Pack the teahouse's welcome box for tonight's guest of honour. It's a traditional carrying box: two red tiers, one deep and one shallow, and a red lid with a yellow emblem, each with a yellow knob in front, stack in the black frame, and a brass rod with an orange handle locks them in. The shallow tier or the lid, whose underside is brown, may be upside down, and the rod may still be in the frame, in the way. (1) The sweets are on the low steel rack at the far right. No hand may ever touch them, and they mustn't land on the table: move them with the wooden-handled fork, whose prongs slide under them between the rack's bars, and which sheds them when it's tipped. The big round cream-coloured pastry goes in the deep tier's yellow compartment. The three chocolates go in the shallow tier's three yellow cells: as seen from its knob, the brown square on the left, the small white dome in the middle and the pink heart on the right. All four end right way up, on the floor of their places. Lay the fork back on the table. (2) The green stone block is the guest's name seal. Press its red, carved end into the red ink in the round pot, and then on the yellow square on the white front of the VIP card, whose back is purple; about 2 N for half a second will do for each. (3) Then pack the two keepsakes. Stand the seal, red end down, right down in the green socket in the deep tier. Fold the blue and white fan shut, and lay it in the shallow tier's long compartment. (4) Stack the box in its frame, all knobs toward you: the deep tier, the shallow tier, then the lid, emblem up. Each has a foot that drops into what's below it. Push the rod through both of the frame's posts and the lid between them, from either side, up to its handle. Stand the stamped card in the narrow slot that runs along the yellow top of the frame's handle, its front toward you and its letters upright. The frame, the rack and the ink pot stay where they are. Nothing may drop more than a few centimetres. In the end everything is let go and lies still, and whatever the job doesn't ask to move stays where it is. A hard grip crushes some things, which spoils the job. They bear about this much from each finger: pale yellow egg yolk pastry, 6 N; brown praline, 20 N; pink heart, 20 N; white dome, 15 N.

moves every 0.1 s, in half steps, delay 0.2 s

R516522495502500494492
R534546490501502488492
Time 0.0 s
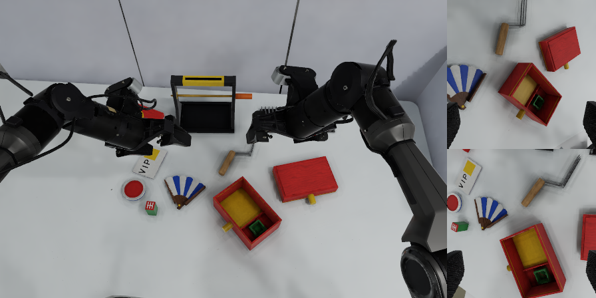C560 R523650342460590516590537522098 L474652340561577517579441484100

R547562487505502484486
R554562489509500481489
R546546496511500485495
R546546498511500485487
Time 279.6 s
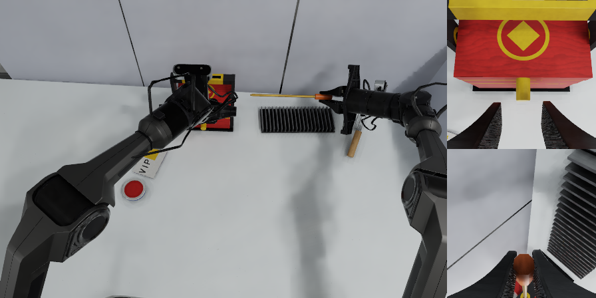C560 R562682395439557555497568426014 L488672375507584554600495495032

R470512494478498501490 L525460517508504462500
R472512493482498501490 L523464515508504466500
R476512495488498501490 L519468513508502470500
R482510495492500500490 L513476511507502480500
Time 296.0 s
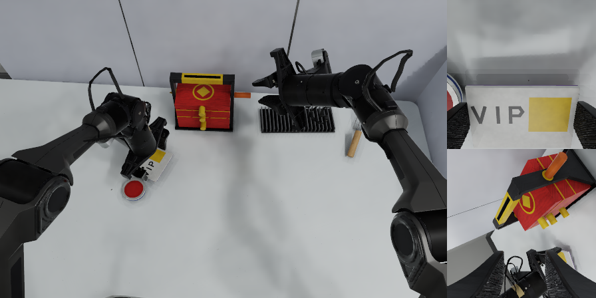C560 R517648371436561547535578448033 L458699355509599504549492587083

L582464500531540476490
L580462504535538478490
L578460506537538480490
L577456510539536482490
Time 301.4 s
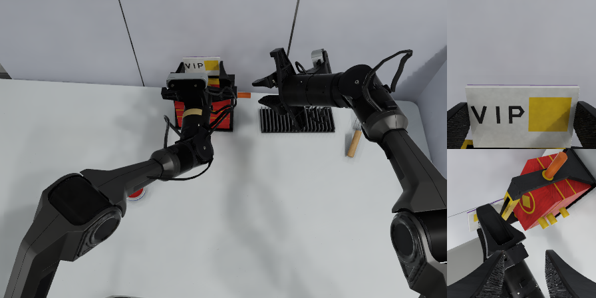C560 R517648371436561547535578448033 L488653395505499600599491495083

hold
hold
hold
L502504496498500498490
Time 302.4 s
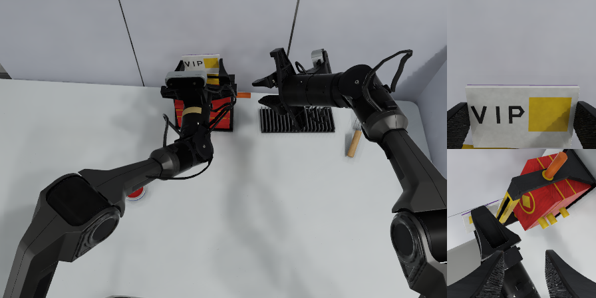C560 R517648371436561547535578448033 L488651395505499600599489495083

L502524496
L502524496
L502526496
L500526498
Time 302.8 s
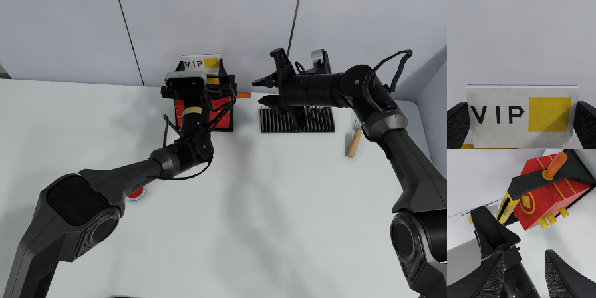C560 R517648371436561547535578448033 L488652395505499600599488495083

L500524500
L498526500
L498524502
L498524502
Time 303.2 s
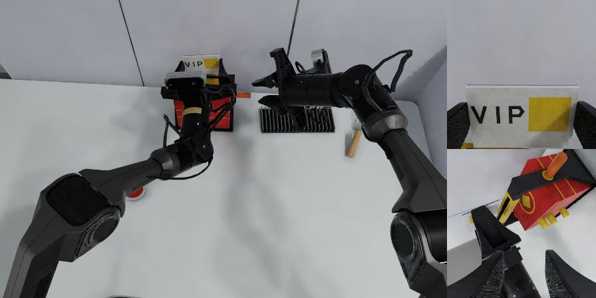C560 R517648371436561547535578448033 L488652395505499600599488495083

L500522502
L500522502
L500520502
L498518502
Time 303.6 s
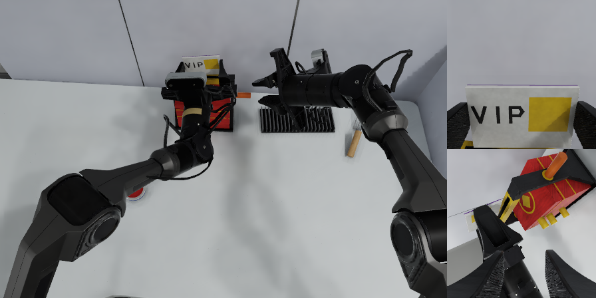C560 R517648371436561547535578448033 L488653395505500600599488495083

L496518502
L494514502
L492514500
L492514500
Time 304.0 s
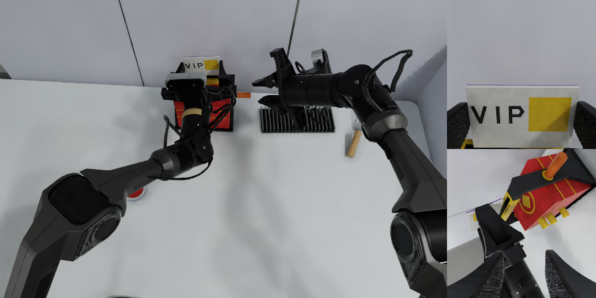C560 R517648371436561547535578448033 L487653396505500600599488495083

L490516499
L490514499
L490510499
L490508499500500504490
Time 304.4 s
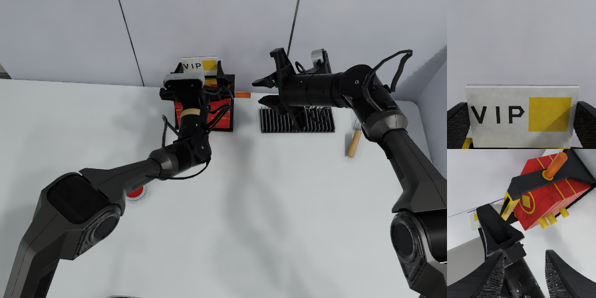C560 R517648371436561547535578448033 L486654396505500600599489495083

L490510499
L494510498500498506490
L498508498500498506490
L500510498500498508490
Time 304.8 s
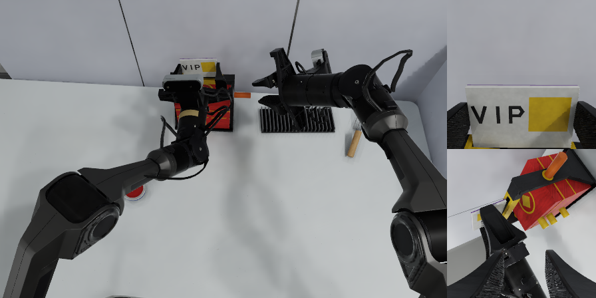C560 R517648371436561547535578448033 L486655396506500600599490494083

L500512498500498508490
L500512498501498510490
L500514498501498510490
L500514498501498510490
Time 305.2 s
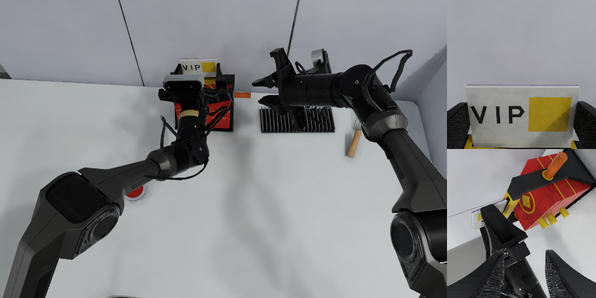C560 R517648371436561547535578448033 L486655396506500600599492494083

L502514500501496510490
L502514500501496510490
L502512498500498508490
L502512498
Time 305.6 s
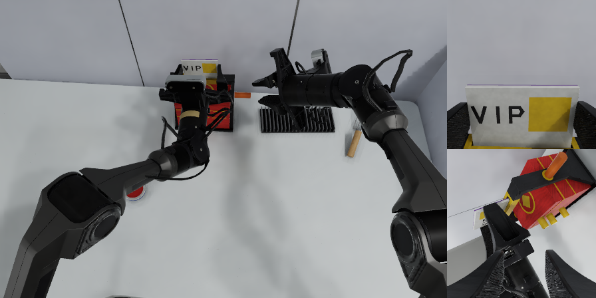C560 R517648371436561547535578448033 L487656396506500600600496494083

L500510498
L500510498
L502510498
L502510498
L500506498
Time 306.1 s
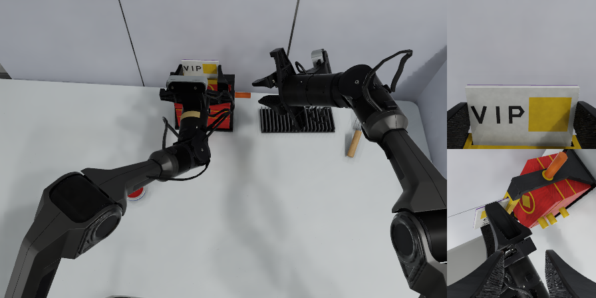C560 R517648371436561547535578448033 L487657396506501600600498494083

hold
hold
hold
L500500498500498500517
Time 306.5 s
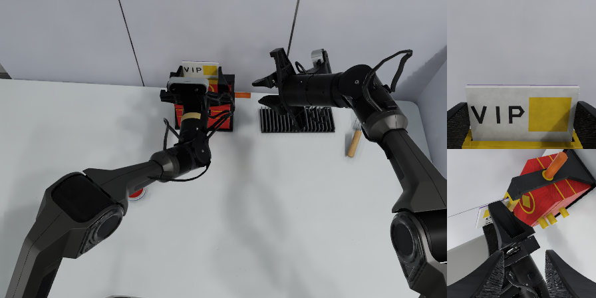C560 R517648371436561547535578448033 L487657396505500600600498495083

L500500500500498500517
L500500500500500500514
hold
hold
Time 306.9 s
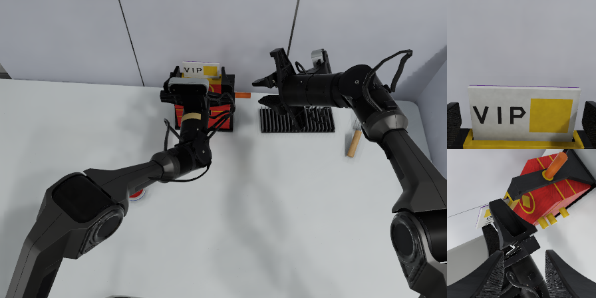C560 R517648371436561547535578448033 L487657396505500600600499495099

hold
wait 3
L502500492
L499500484
L498500470
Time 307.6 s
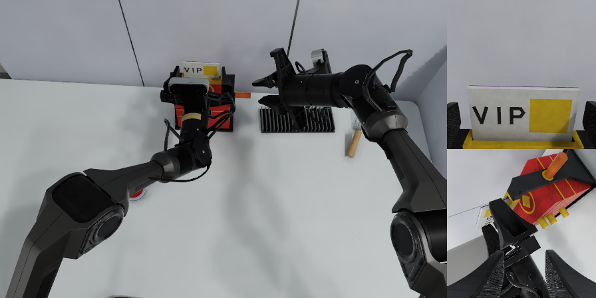C560 R517648371436561547535578448033 L487658395505501600600499495099

L500492460
L499484450
L499484448
L498484454
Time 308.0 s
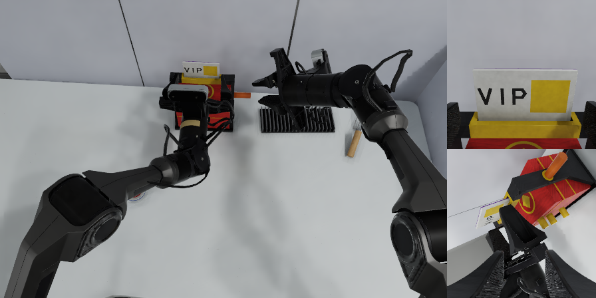C560 R517648371436561547535578448033 L486659389505502600600500495099

L498486460
L498486468
L499486472
L497488476
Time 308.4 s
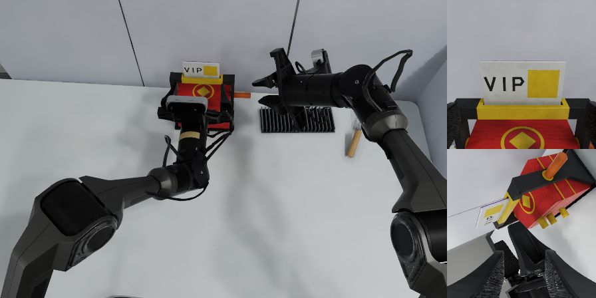C560 R517649371436561547535578448033 L486659383506502600600500494099

L497488478
L497488478
L497488478
L495488480
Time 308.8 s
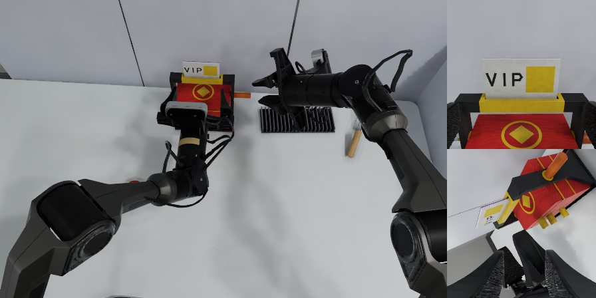C560 R517649371436561547535578448033 L486659380506501600600501494099

L495490486
L496490492
L496490494
L496490494
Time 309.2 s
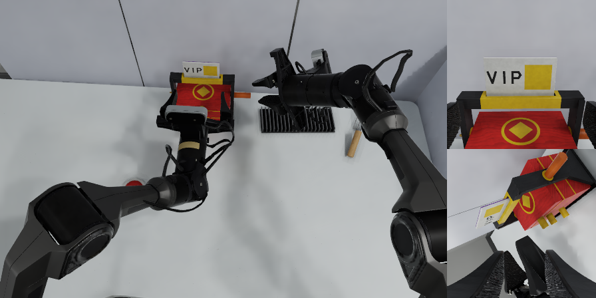C560 R517649371436561547535578448033 L486659379506501600600501494099

L496490494
L496492496
L498494498
hold
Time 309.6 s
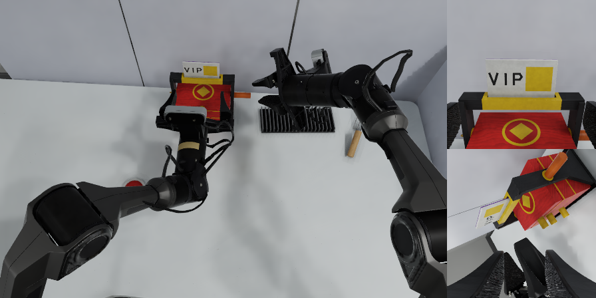C560 R517649371436561547535578448033 L486658378505500600600499495099

hold
hold
hold
hold
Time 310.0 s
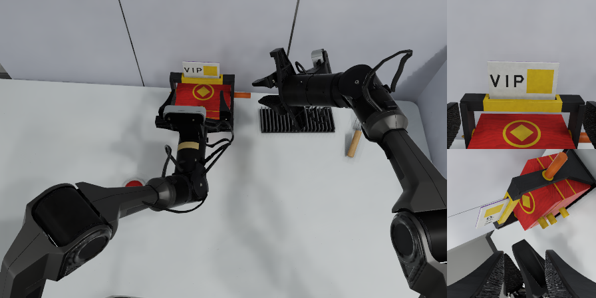C560 R517649371436561547535578448033 L486657378505500600600499495099

hold
hold
hold
hold
